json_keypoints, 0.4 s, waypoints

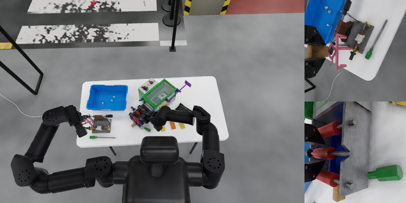R 490 130 72, 50 43 -75, -70 71 -6, 33. L 345 490 298, 34 18 -93, -45 89 1, 26. Camera -93 15 1377, 47 1 -88, 1 -100 -1
{"right": {"points": [430.4, 78.1, 162.2, 509.1, 110.6, 73.4, 471.5, 148.6, 70.2]}, "left": {"points": [304.4, 469.1, 409.5, 334.4, 510.7, 298.6, 355.1, 469.6, 298.3]}}

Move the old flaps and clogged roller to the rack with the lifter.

{"right": {"points": [429.7, 77.5, 162.0, 508.1, 110.4, 73.2, 470.6, 148.1, 70.0]}, "left": {"points": [367.8, 547.5, 431.7, 378.6, 594.7, 320.8, 405.8, 578.1, 320.9]}}
